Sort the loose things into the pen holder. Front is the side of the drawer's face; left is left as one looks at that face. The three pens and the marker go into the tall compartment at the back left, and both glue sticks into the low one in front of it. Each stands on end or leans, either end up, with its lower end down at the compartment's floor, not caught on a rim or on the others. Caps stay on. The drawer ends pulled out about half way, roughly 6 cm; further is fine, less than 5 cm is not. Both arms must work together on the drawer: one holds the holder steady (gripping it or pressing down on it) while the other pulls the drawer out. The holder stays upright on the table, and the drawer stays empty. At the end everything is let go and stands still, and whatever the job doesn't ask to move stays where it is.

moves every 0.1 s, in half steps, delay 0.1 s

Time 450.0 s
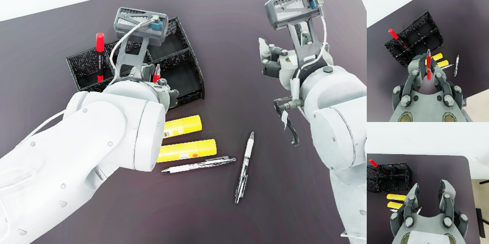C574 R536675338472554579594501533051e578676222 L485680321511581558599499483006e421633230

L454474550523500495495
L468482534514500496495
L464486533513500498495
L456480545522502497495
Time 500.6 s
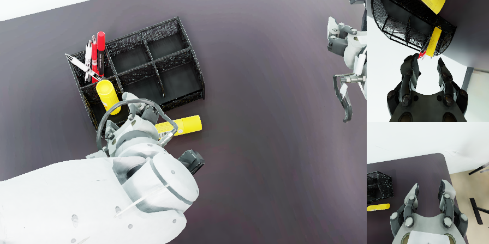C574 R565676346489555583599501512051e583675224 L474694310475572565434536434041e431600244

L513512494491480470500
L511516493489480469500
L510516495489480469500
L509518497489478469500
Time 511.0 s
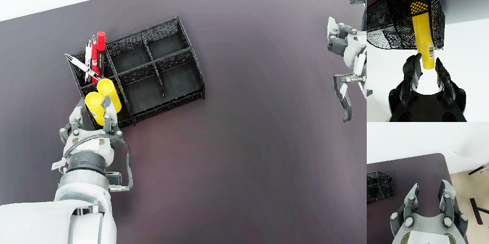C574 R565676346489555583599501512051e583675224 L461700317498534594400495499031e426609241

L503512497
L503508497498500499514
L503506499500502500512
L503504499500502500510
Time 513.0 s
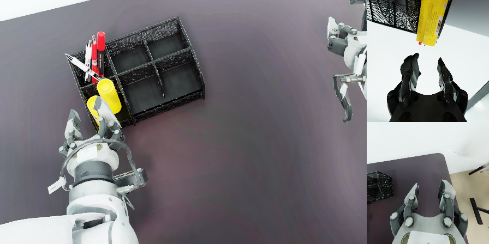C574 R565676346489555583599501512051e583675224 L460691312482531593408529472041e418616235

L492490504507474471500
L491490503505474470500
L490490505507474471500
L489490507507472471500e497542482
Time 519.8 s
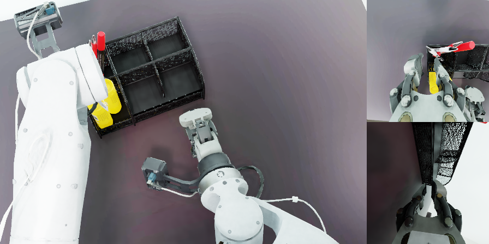C574 R502718317468537587488407535012e588674225 L447704332482588543592499540025e455653225

L497514503
L497514503
L499510502501500498475
L502504501501500498475
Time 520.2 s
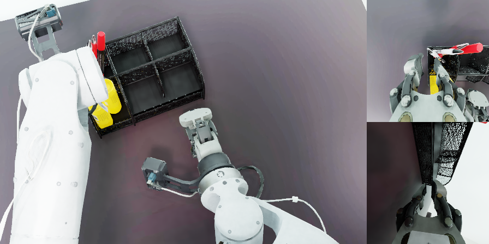C574 R502718317468537587488407535012e588674225 L446707332482588543592500540019e455653226

L502502501500502500488
Le487500500
Le488500498
hold
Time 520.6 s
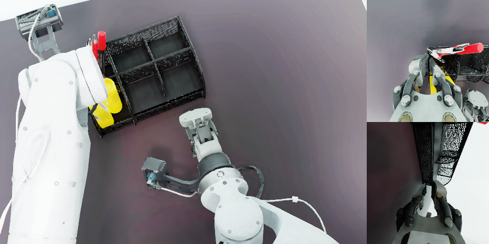C574 R502718317468537587488407535012e588674225 L447707332482588544592499540002e454653226

hold
hold
R495504515
R490508530
R489504534
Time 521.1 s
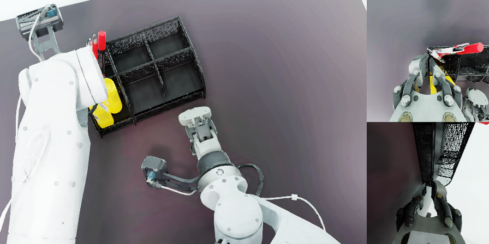C574 R501719319468537587488407535012e587674226 L447707332482588544592499539002e454653226

R489498528
R491498522
R492498518
R494500513
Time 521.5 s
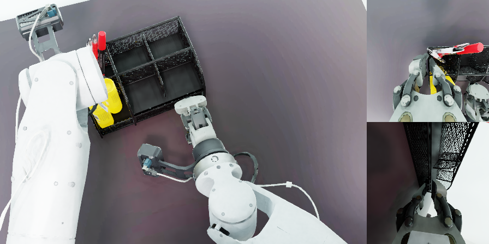C574 R499719324468537587488407535012e583674229 L447707332482588544592499539002e454653226

R495502509
R498510506
R499514502
R501514498
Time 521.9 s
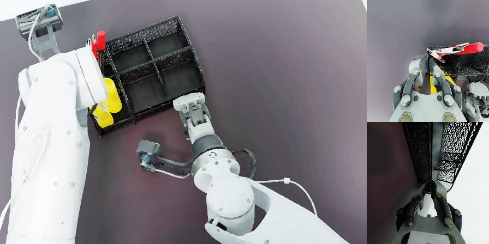C574 R499720326468536587488407535012e582674230 L446707333482588544592499539003e454653226

R502518494
R502512488
R506512481
R509512471
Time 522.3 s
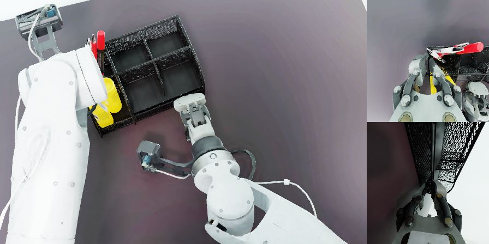C574 R499721325468536588489407534012e582674229 L446707333482588544592499539003e454653226

R513512466
R515512459
R518512451
R517512453
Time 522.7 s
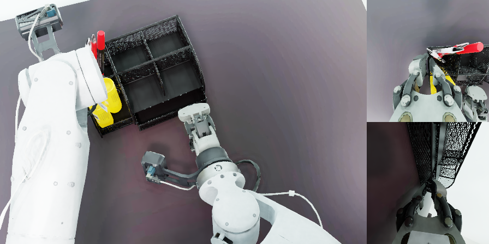C574 R502721320468535588489407534012e585674227 L446707333482588544592499539003e454653226

R515512459
R511512466
R509512473
R507512477
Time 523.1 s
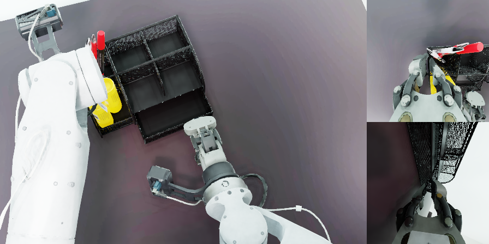C574 R504721314468535588489406534012e590674223 L446707333482588544592499539003e454653226

R507512477
R507512477
R507512477
R507512477
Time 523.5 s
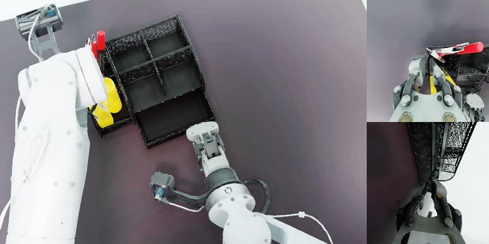C574 R505721311468535588489406534012e591674221 L446707333482588544592499539003e454653226

R505512478
R503512484
R501512490
R501512490
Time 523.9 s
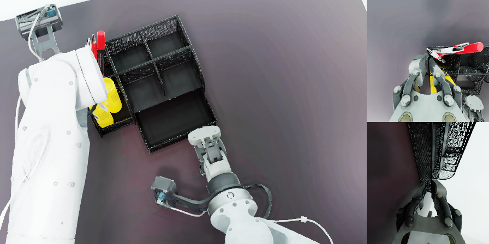C574 R506721310468535588489406534012e592674220 L446707333482588544592499539003e454653226

R501512490
R501512490
R501512490
R501512490
R501512490
R499500496 L501500498500500500514
R497488501 L501500498500500500512
R497472501 L500496500500500500516
R501458503 L499490504502498501509
R516440490500500500514 L498466506502498501508
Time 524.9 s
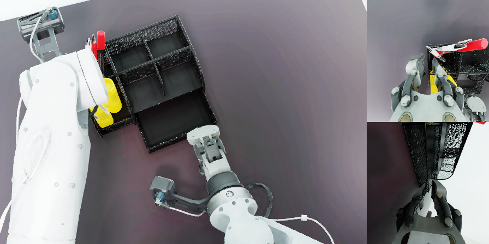C574 R505718309467537587488407535012e594673220 L447708331482589542592499539018e454653226

R530430478498500499514 L498446506
R530426478499502502524 L484418499
R523426482499502502516 L473408485e458502493
R512458489500500500509 L476426490e464500495
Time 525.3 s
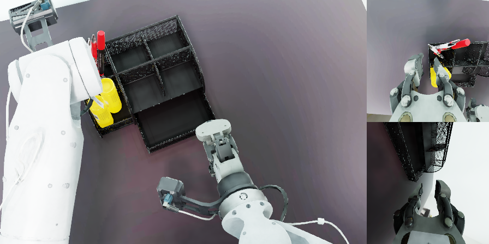C574 R510702306468538587488407536039e601671219 L445695329483589541592499540023e451653226

R505486497 L484452497
R504502499 L492468498
L492472499
L491476501
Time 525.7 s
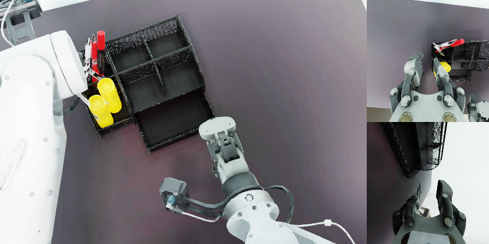C574 R511700305468537587488407535040e602670218 L444689328483589542592499540023e447653225

L491478501
L494480500
L494478500
L493478502
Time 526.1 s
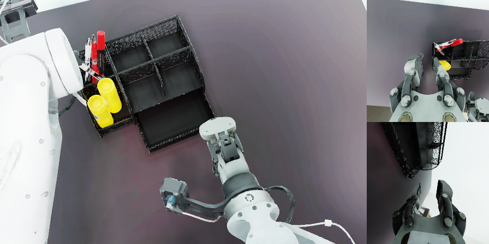C574 R511700305468537587488407535040e602670218 L443686327483589542592499540023e446652225

L495484503
L495490503
L494492504e506502500
L499492504e515504499
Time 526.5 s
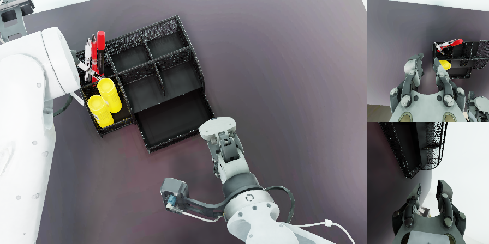C574 R511700305468537587488407535040e602670218 L442685327482589542592500540023e442651226

L501496503
L497496501
L497494501e509504499
L497496501e513506498
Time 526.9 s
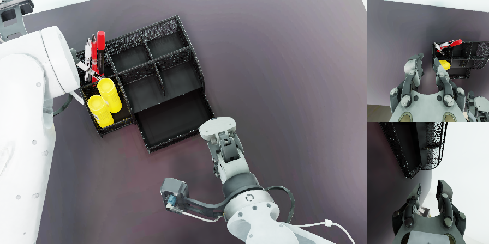C574 R511700305468537587488407535040e602670218 L442684327482589543592499540023e442651226

Le515506499
hold
hold
L497498501e513504498
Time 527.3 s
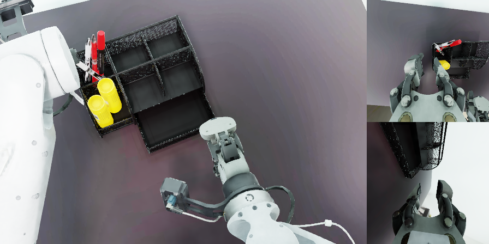C574 R511700305468537587488407535040e602670218 L442684327482589543592499540023e443651226

Le515506499
hold
hold
L497498501e511504499
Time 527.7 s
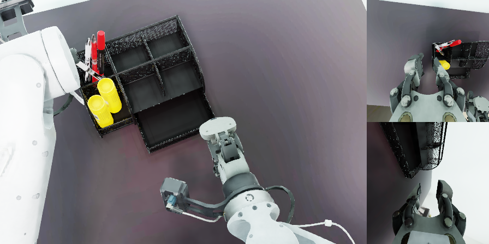C574 R511700305468537587488407535040e602670218 L442684327482588543592499540023e443651226

Le515506499
hold
hold
Le511506497
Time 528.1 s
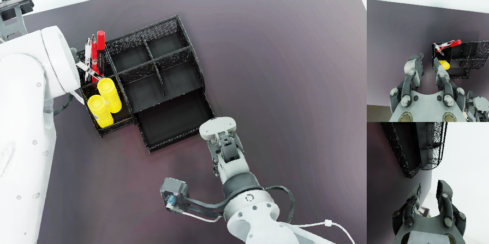C574 R511700305468537587488407535040e602670218 L442684327482589543592499540023e443651226

Le513506498
Le513506498
Le513506498
Le513506498
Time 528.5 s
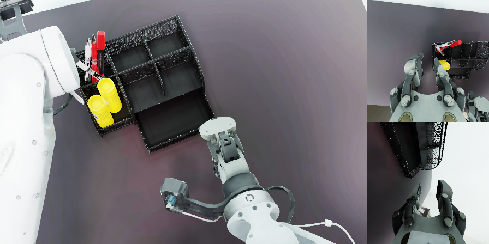C574 R511700305468537587488407535040e602670218 L442684327482588543592499540023e442651226

Le513506498
Le513506498
Le513506498
Le514506496
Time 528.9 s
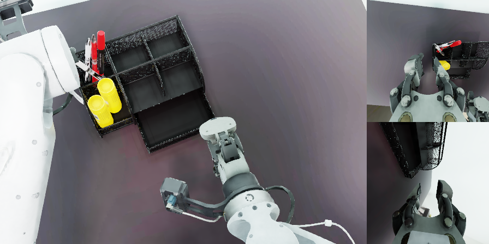C574 R511700305468537587488407535040e602670218 L442684327482588543592499540023e442651226

Le514506496
Le514506496
Le514506496
Le514506496
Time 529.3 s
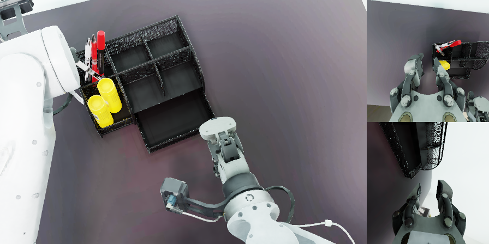C574 R511700305468537587488407535040e602670218 L442684327482588543592499540023e442651226

done
